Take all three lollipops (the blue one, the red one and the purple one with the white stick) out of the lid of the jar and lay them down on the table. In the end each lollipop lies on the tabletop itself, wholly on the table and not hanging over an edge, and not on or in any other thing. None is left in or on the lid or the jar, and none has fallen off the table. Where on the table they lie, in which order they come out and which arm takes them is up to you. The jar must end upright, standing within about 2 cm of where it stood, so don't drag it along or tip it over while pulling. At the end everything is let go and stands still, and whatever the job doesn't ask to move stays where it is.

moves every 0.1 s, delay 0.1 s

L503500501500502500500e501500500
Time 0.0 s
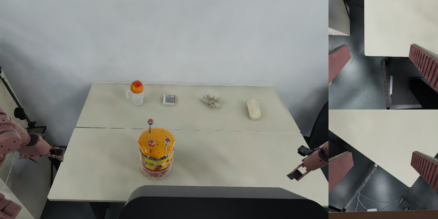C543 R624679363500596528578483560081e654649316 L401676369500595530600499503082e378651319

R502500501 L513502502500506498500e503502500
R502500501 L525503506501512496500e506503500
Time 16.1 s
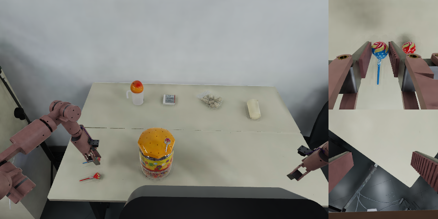C543 R624679363500596528579483560081e654649316 L431719398525597502509500400026e388638335

hold
hold
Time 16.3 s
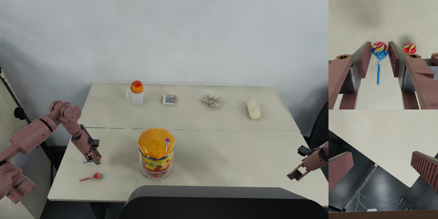C543 R624679363500596528579483560081e654649316 L431719398525597503509500400026e389638336

hold
L499505500499500506490
L499510500499500512490
L501510500499501514490
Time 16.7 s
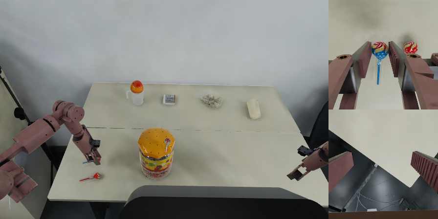C543 R624679363500596528579483560081e654649316 L431721398517599502509500400026e393637337

L500511499499501514490
L500511500499500514490
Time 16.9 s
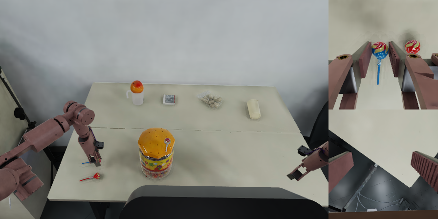C543 R624679363500596528579483560081e654649316 L431723398506600501509500400026e398636339

L500511500498500514490
L502508501499501508490
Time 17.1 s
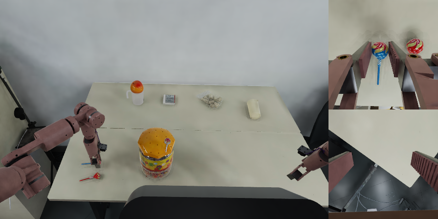C543 R624679363500596528579483560081e654649316 L430726397495600499509499400026e405634341

L503505501
L500503500500500500522
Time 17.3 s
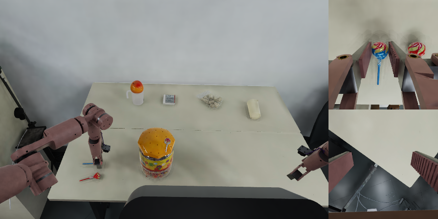C543 R624679363500596528579483560081e654649316 L431727398494600500509500400026e408633341

L500501499500500500522
L500500500500500500517
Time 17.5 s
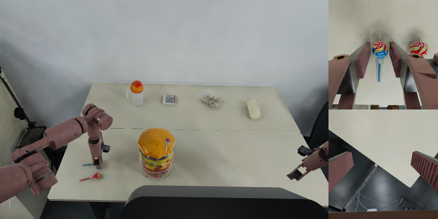C543 R624679363500596528579483560081e654649316 L431727398494600499509500400044e408633341

hold
hold
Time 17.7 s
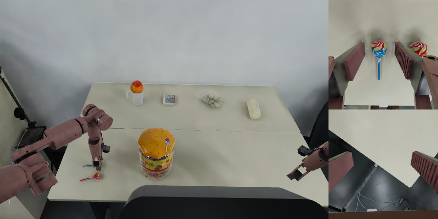C543 R624679363500596528579483560081e654649316 L431727398493600499509500400046e408633341

hold
hold
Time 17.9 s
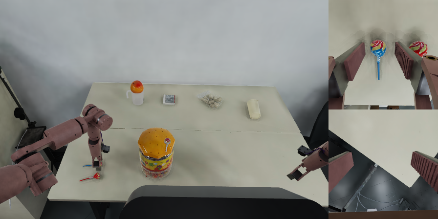C543 R624679363500596528579483560081e654649316 L431727398493600499509500400046e408633341

L500494500
L500488500
L501486500501500495500
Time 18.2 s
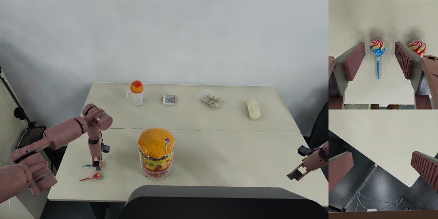C543 R624679363500596528579483560081e654649316 L431725398493600499508500400046e406633341

L501487500501500490500
L498488500501499490500
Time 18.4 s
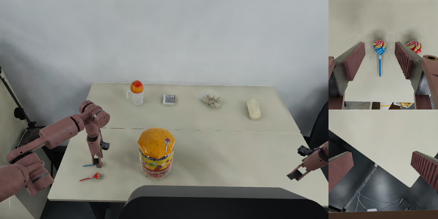C543 R624679363500596528579483560081e654649316 L432721398502600501509500400046e400634340

L499487500501499490500
L499487500501500489500
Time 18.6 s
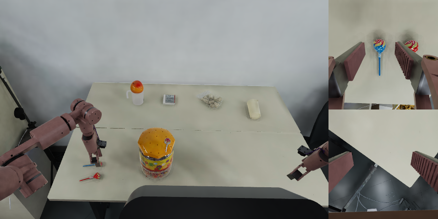C543 R624679363500596528579483560081e654649316 L432719398508600501509500400046e396635339

L499487500501500489500
L499487500501500489500
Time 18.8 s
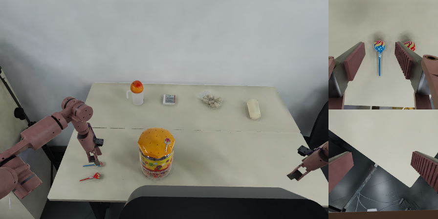C543 R624679363500596528579483560081e654649316 L432716398517599502509500400046e392636338

L499486501501500489500
L499486501500499489500
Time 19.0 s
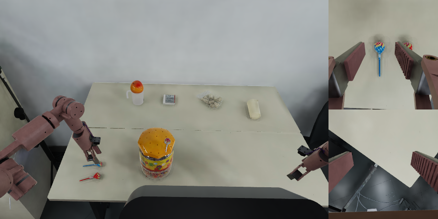C543 R624679363500596528579483560081e654649316 L432713398525597502508500400046e388636336

L500486500501499489500
L500493500501500494500
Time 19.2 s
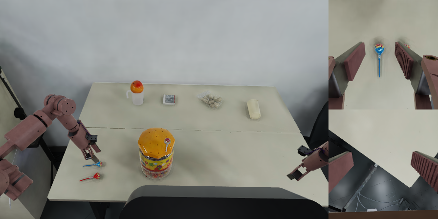C543 R624679363500596528579483560081e654649316 L432710398533594503509500400046e385637335

hold
hold
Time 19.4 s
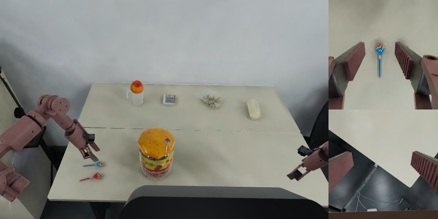C543 R624679363500596528579483560081e654649316 L432710398534594503509500400046e384637334

hold
hold
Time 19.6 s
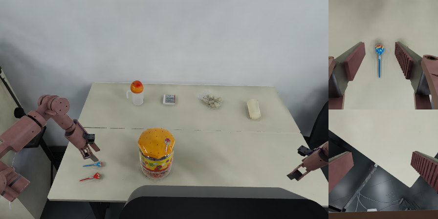C543 R624679363500596528579483560081e654649316 L432710398534594503509500400046e384637334

R492501503500498502500e496502501
R469503511501494507500e486507502
R440504521503489514500e473513503
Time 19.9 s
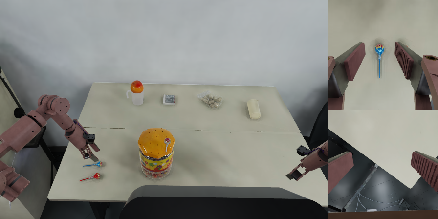C543 R619679365495596528577486562081e651650316 L432710398534594503509500400046e384637334

R413502527505484519500e461516504
R393496528506481522500e451516505
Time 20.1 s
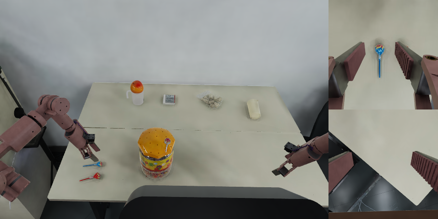C543 R595679373473591531568495573081e640654317 L432710398534594503509500400046e384637334

R379487525508480524500e443514504
R372478519509480525500e439510502
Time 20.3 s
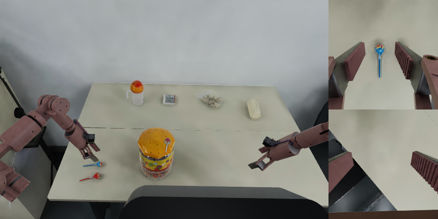C543 R569676378452582531556501583081e628657318 L432710398534594503509500400046e384637334

R374470511510480523500e439505501
R384465502510483520500e443500499
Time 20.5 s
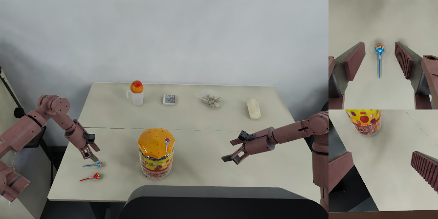C543 R549671381439573530546503589081e619657318 L432710398534594503509500400046e384637334

R400464495509486517500e451497498
R424470492507489512500e463495497
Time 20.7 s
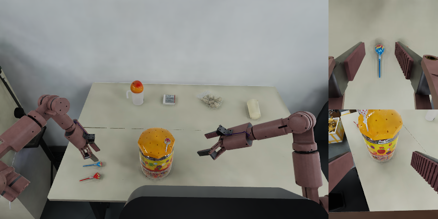C543 R527663380427563528537501593081e609657318 L432710398534594503509500400046e384637334

R456481493504494507500e477496498
R484492497501498503500e491499499
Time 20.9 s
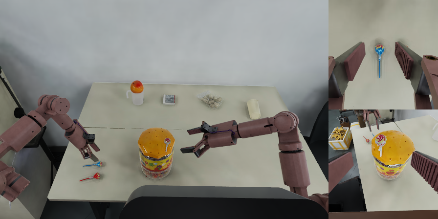C543 R516658379422557526532500595081e604656318 L432710398534594503509500400046e384637334

R497499499
hold
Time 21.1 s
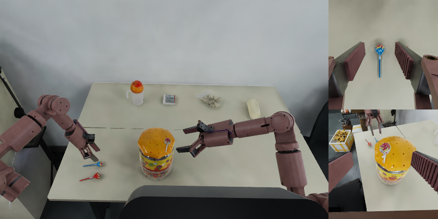C543 R516658379422557526531500595081e603656318 L432710398534594503509500400046e384637334

hold
hold
R495502503502500505466
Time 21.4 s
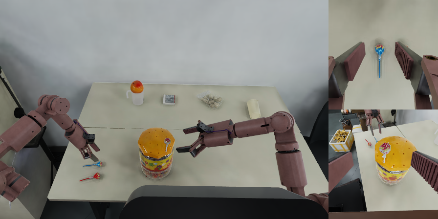C543 R515658379421556526531500595077e603657316 L432710398534594503509500400046e384637334

R491505506504500511466
R491509505503500512474
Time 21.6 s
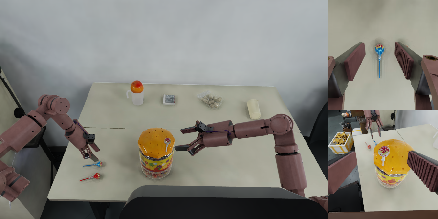C543 R514659380418549528531499595054e603659313 L432710398534594503509500400046e384637334

R491509504503500512493
R490508504503500513500
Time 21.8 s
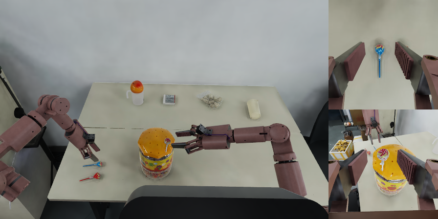C543 R512660381413541529531499595046e603662308 L432710398534594503509500400046e384637334

R489508504503500513500
R489508504503501513500
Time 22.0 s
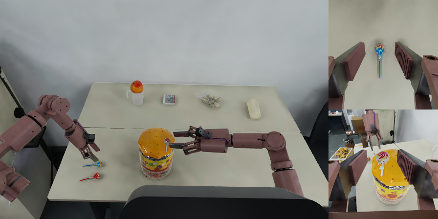C543 R509661383409529530531499595046e601665302 L432710398534594503509500400046e384637334

R489508503503501513500
R492507502501500507493
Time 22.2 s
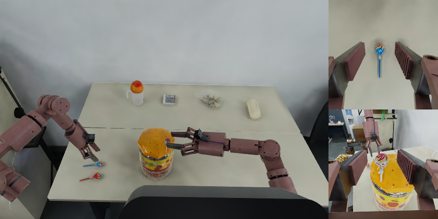C543 R507662384407521531532498595046e600666300 L432710398534594503509500400046e384637334

R494506501499500501493
R497501501500500500467
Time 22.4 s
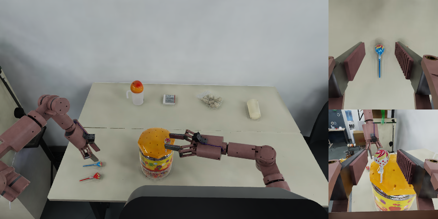C543 R506664384407520531532500595041e599667298 L432710398534594503509500400046e384637334

R499500500500500500471
R500500500500500500482
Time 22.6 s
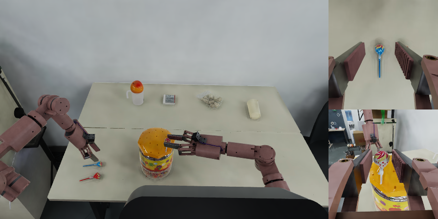C543 R506664384407520531532500595026e599666299 L432710398534594503509500400046e384637334

R500500500500500500487
R500500500500500500487
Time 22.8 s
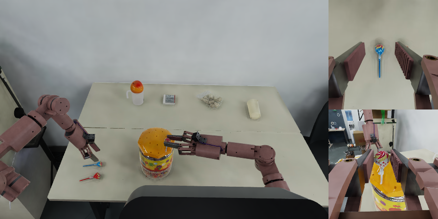C543 R506664384407520531532500595026e599666299 L432710398534594503509500400046e384637334

R500500500500500500487
R500494500
R500488500
R500485500
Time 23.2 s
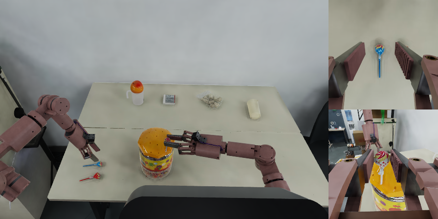C543 R506662384407521531532500595026e599666299 L432710398534594503509500400046e384637334

R500486500
R500486501
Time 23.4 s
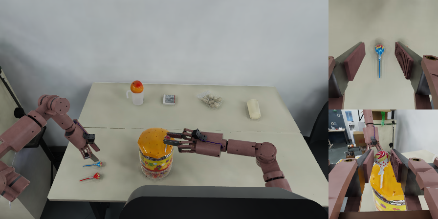C543 R505659384407520531532500595026e599666300 L432710398534594503509500400046e384637334

R500486500
R501490500498500492490
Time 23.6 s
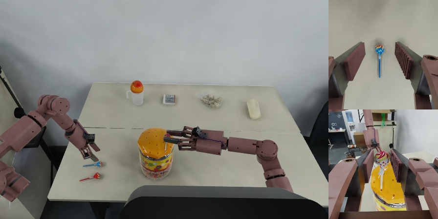C543 R505656384407520531532500595026e599665302 L432710398534594503509500400046e384637334

R502494500495500484490
R503492500496500482490
